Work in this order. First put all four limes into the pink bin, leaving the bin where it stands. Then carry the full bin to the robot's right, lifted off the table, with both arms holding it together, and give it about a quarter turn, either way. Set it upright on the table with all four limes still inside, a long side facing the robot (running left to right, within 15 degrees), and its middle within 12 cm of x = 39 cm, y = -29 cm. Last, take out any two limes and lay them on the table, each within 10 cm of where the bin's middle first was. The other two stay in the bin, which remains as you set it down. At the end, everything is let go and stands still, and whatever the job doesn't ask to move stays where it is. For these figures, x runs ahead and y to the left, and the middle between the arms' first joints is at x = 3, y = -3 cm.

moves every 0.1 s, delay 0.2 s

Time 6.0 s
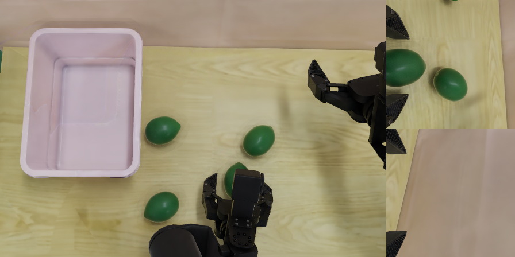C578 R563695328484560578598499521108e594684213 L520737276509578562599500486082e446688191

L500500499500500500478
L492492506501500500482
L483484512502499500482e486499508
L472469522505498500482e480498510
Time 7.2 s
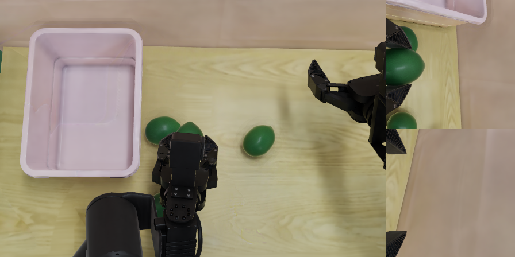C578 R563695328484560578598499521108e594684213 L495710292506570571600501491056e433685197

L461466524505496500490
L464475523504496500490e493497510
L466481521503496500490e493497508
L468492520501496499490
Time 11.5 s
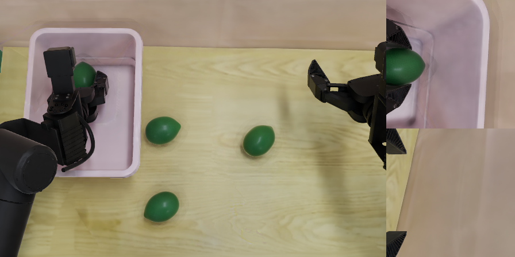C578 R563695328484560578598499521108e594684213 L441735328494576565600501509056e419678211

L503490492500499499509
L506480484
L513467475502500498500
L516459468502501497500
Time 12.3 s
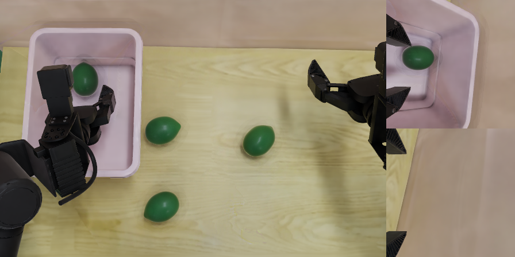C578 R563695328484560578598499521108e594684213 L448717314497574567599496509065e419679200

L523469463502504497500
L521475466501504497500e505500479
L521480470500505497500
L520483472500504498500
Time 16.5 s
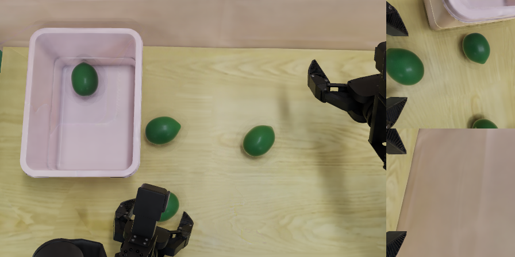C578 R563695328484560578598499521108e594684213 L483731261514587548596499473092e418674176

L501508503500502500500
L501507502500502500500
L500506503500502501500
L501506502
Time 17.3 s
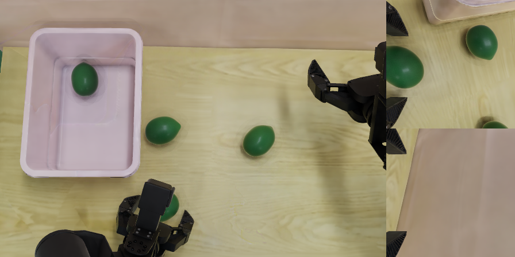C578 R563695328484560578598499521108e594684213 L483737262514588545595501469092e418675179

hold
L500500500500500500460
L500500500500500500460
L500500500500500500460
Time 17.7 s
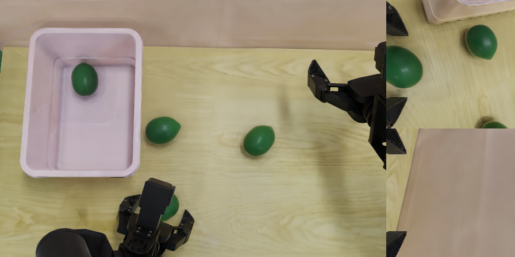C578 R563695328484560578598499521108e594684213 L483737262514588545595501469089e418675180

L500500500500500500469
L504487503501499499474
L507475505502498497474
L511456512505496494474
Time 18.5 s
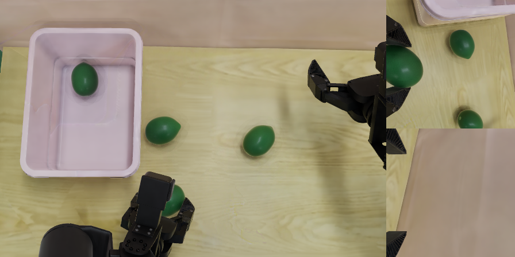C578 R563695328484560578598499521108e594684213 L487721265518585550597495475063e424678180

L486447528510491492490
L479457529509490492490
L474468529508490493490
L472481527506491495490
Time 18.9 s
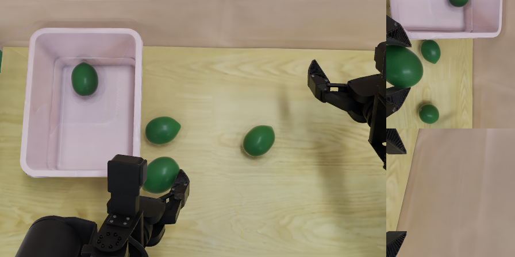C578 R563695328484560578598499521108e594684213 L484700276521576561598485486063e422679184

L472490523503492497490
L471501522501492497490
L471507524500492498490
L472513523498492499490e495499507
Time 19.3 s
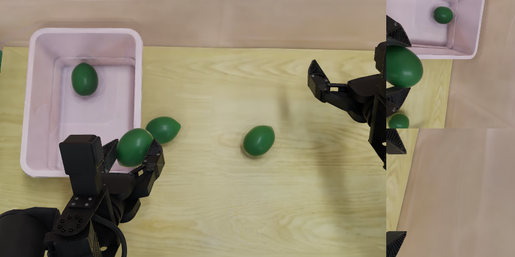C578 R563695328484560578598499521108e594684213 L473693286518570569597478496063e420678184

L475516523497493498490
L477520522496494499490
L479522521496494500490
L483524521495495500490
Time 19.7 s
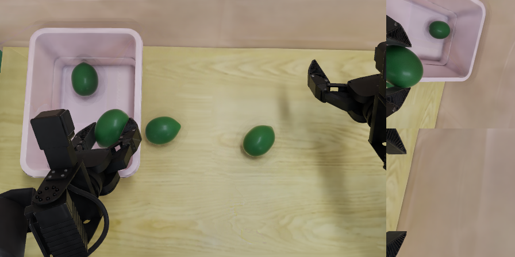C578 R563695328484560578598499521108e594684213 L463699295513572568597475507063e419678187

L486526520494496500490
L488528520494496500490
L490529519493496500490
L494530519493496500490
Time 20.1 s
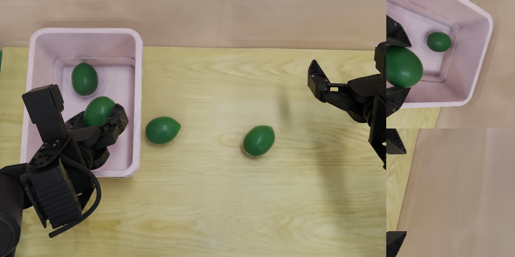C578 R563695328484560578598499521108e594684213 L456710303508577563596477516063e419679194

L496530519493497500490
L499528517493498500490
L499523515494498501490
L500519512495498501490
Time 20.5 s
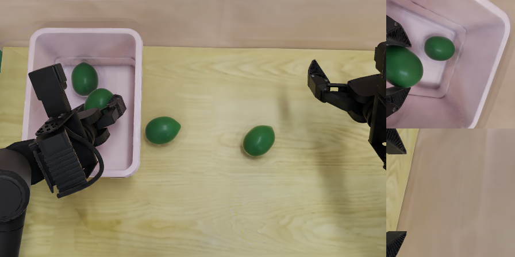C578 R563695328484560578598499521108e594684213 L453722310505584554595479523063e421681203

L501510506
L501508505498500500490
L501510506498500500490
L501510506498499500490
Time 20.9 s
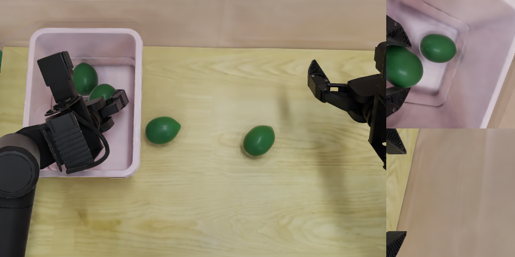C578 R563695328484560578598499521108e594684213 L453729314504587549595481526063e424681210

L502508504
L501506504499499500490
L501506504498500500490
L501506504
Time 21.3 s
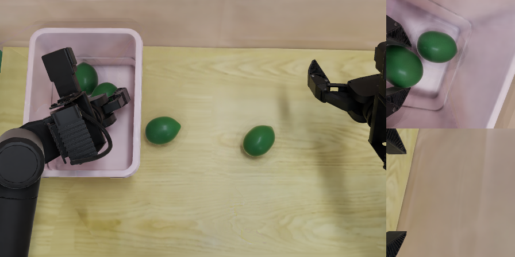C578 R563695328484560578598499521108e594684213 L453732316503588547594482527063e425681212

L501506504498499501490
L501504502
L501501502
hold
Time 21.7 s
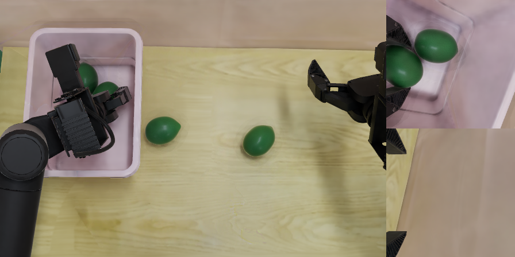C578 R563695328484560578598499521108e594684213 L454735317502589545594483529063e426681215

hold
hold
L500499500501500500514
L500499500501500500511
L499487499502501499509
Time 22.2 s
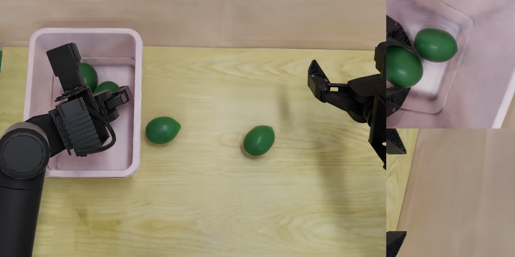C578 R563695328484560578598499521108e594684213 L454735318502590545594483529064e426681215

L498473498505502499500
L498457496508504500500
L501447493510505500500
L509444492512507500500
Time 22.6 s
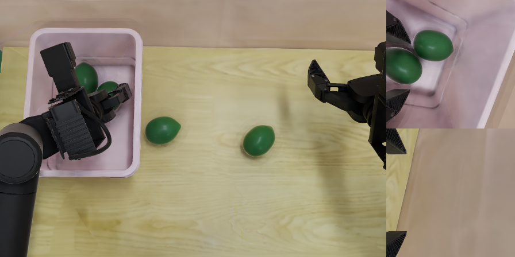C578 R563695328484560578598499521108e594684213 L453728317504588548595481526073e424681213

L516446490512508501500
L527455488511510501500
L534463488511511502500
L537476487508510502500
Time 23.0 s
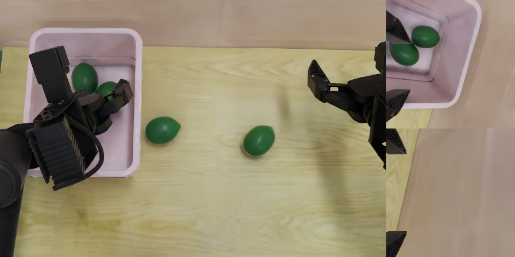C578 R563695328484560578598499521108e594684213 L458707314509579560597478514073e421680209

L537485488507509502500
L536492489506510502500e502501498
L538496488504510502500e502501499
L536500488504509502500
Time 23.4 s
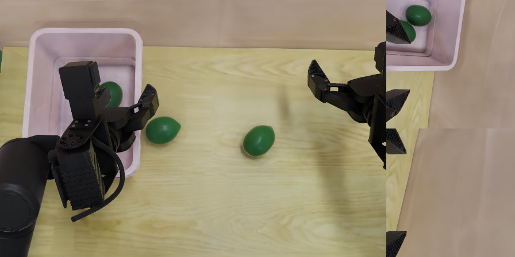C578 R563695328484560578598499521108e594684213 L472698310516572568598481498073e422681207

L537501489504510502500
L537505488503510502500
L537506489503510502500
L536509488503510502500
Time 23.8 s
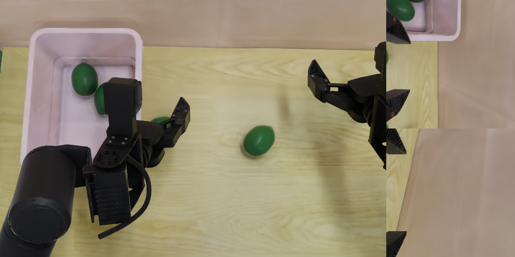C578 R563695328484560578598499521108e594684213 L486699305522569569598485484073e425682207

L535510489502510503500
L535512488501509503500
L534514490502509502500
L532519489501510503500
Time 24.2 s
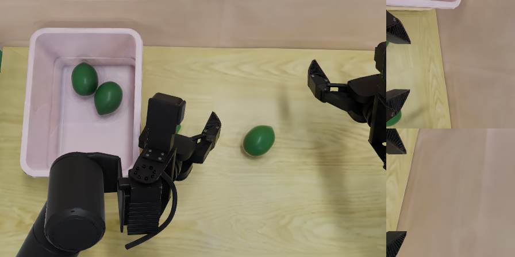C578 R563695328484560578598499521108e594684213 L500703301528568568595490471073e428683208

L531520489500509503500
L530520490500509503500
L530521490500510503500
L526520491500509503500
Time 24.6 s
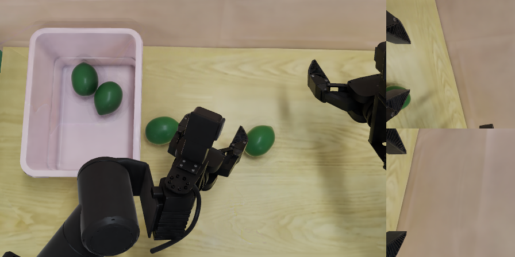C578 R563695328484560578598499521108e594684213 L513710298534568565591494459073e431684210

L522517492500507503500
L518514494500506502500
L510508497500504501500
L507508498500503501500
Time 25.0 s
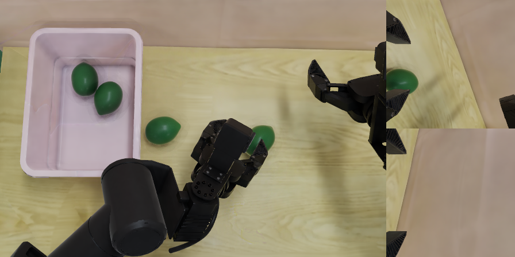C578 R563695328484560578598499521108e594684213 L523717294539569561586498448073e433684214

L508509498500503501500
L507509497499503502500
L506506498
L506505498500502501500
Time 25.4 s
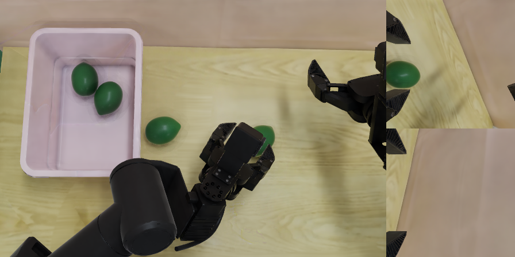C578 R563695328484560578598499521108e594684213 L526720293540570559583499445073e433684215

L505506498
L505506498500502500500
L506506498500503500500
L502505499
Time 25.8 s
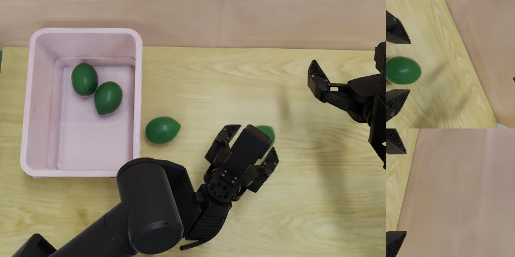C578 R563695328484560578598499521108e594684213 L529722293541570558581500442073e434684217

L500503500
hold
hold
hold
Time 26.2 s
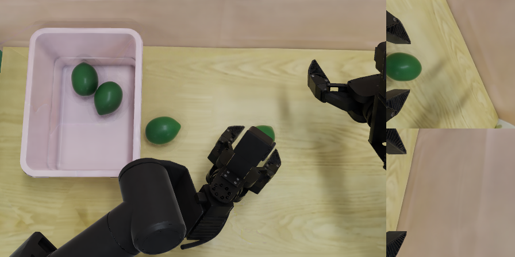C578 R563695328484560578598499521108e594684213 L530724292542570557580500440073e434684218

L502511503499502501512
L504519505498503501512
L503520506499503501509
L502511504
L501510503499501502500
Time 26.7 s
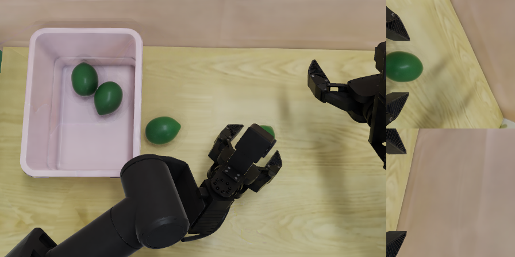C578 R563695328484560578598499521108e594684213 L531728294544571555578500438082e434683220

L502510503498501502500
L503510503
L503508502499501501500
L503507501498501502500
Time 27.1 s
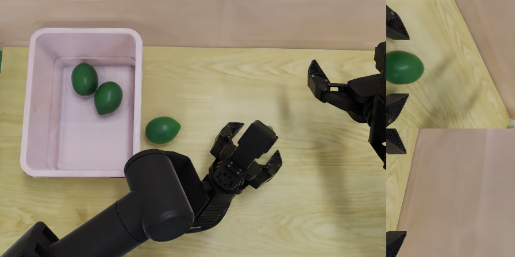C578 R563695328484560578598499521108e594684213 L532733295543573553577500437084e435683222

L502506502
L502506503
L502507502499501501500
L502504501
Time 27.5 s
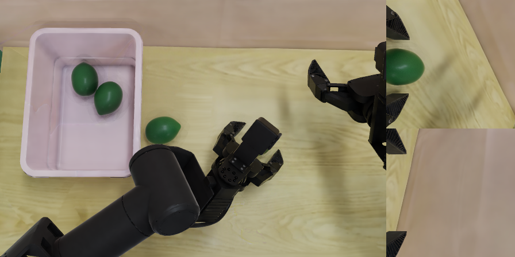C578 R563695328484560578598499521108e594684213 L533736296542575551577501436084e437683224

hold
hold
hold
hold
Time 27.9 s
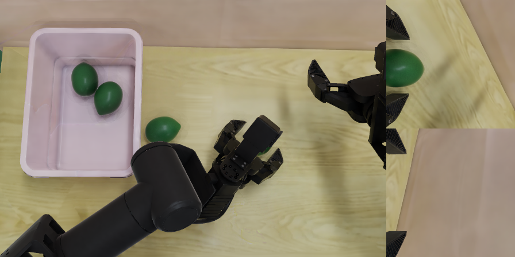C578 R563695328484560578598499521108e594684213 L533737296542575551576501435084e437683225

L501500499500500500460
L500500499500500500460
L500500499500500500461
L500500500500500500479
L490492501501497500482
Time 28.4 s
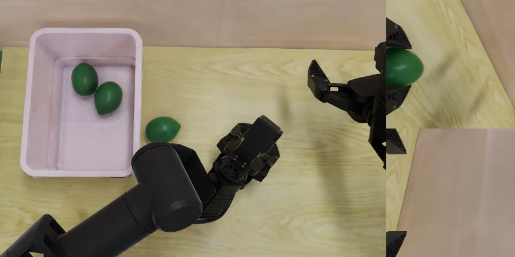C578 R563695328484560578598499521108e594684213 L533737296542575550576501435057e437683224

L479484502502494500482
L468471505503491498482
L462463506504489498490
L458460507505488498490
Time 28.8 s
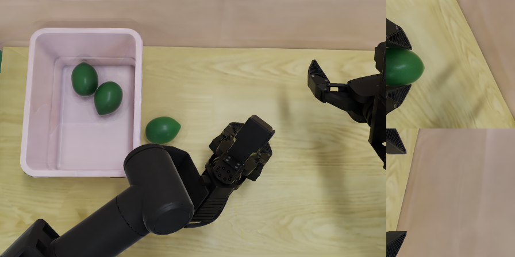C578 R563695328484560578598499521108e594684213 L527733297539575554580502440056e435683222

L460459505505488497490
L458459505505487498490
L459459505505488498490
L458460505505488498490
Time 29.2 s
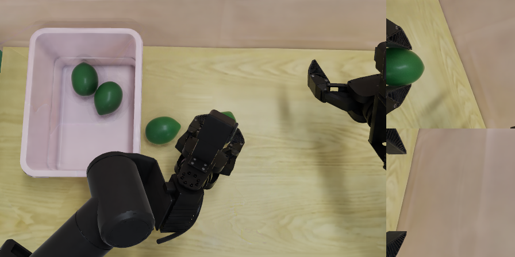C578 R563695328484560578598499521108e594684213 L510718299530571564589503455056e428683214

L456461505505487498490
L457465504504487499490
L457468505503487499490
L462476505502488499490
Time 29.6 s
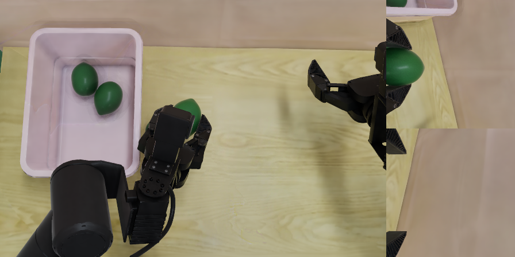C578 R563695328484560578598499521108e594684213 L495705301521567571595503470056e424682207

L464482504502489500490
L465490503501490500490
L464494503500490500490e498499491
L465503502497490500490e500500491
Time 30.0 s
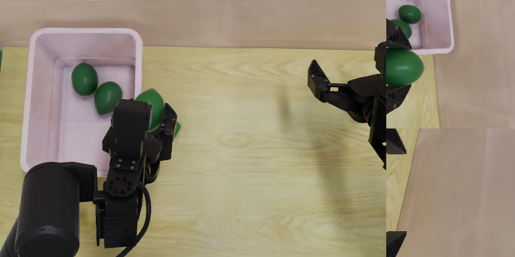C578 R563695328484560578598499521108e594684213 L477695302507565575599503488056e422681204

L467510502496491500490
L468519503495492501490
L471523502494493500490
L474527501493494500490
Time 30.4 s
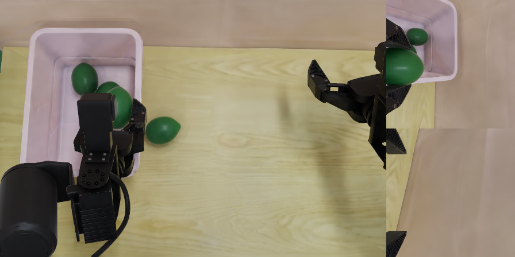C578 R563695328484560578598499521108e594684213 L464697303497568573600503501056e421680200

L475529501493494500490
L478530501493495500490
L479531501493496500490
L480532501493496500490
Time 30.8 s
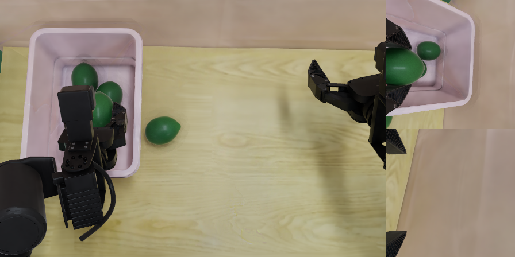C578 R563695328484560578598499521108e594684213 L454708304492575566600503509056e419679199

L480532501493496500490
L483529501494497500490
L486524502495498500490
L490520501496499500490
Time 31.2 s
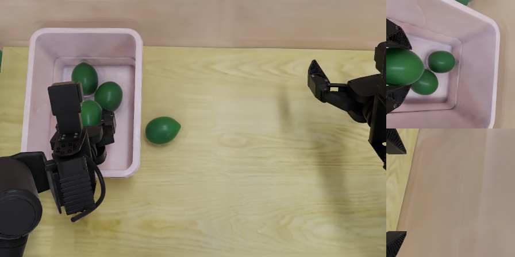C578 R563695328484560578598499521108e594684213 L447721304490581557599504513056e418679199

L493511501
L495509501498499500490
L494510501498499500490
L495510501498499500490
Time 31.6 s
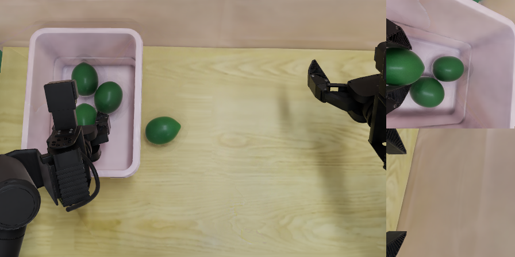C578 R563695328484560578598499521108e594684213 L443728304489584553599504514056e418679200

L496508501498500500490
L496506501
L495506501499499500490
L495507500498499500490e504502502
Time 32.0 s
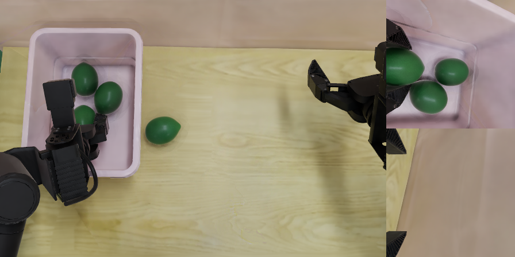C578 R563695328484560578598499521108e594684213 L442732304489586551599504514056e418679201

L496507501
L497503502
L498500501
hold
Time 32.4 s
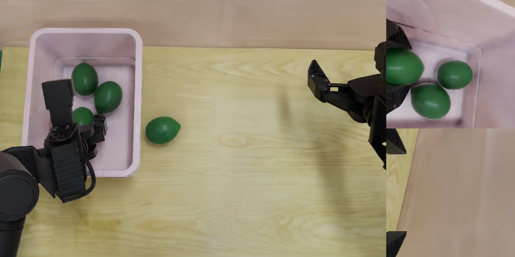C578 R563695328484560578598499521108e594684213 L441735304489587549599504515056e418679202

hold
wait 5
L500500501500500500514
L500500501500500500511
L503488503502498499509
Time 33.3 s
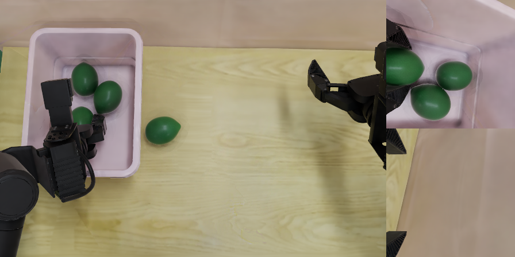C578 R563695328484560578598499521108e594684213 L440735304489587549599504515056e419679202

L506476505505497498500
L515460509510496497500
L521451509512494496500
L530450509513493495500
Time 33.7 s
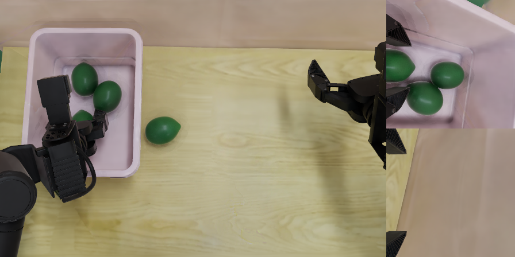C578 R563695328484560578598499521108e594684213 L441728306488584552598502519065e420680201

L533452509513493495500
L540457507513493494500
L544460506514493494500
L544470503512495494500
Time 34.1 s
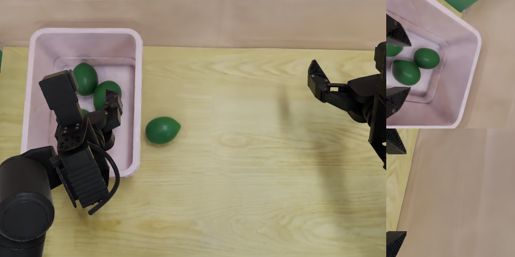C578 R563695328484560578598499521108e594684213 L452709310486574565595492530065e429684199

L540478501511496494500
L526487500507498496500
L528491498506498495500e505501494
L531489500509496494500e507501492
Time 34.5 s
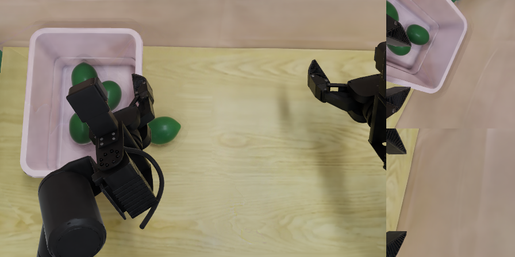C578 R563695328484560578598499521108e594684213 L466698312484564575591480536065e441688196

L541496496509498493500
L541502494509497492500
L537515491507496491500
L534524489505497491500e503498488
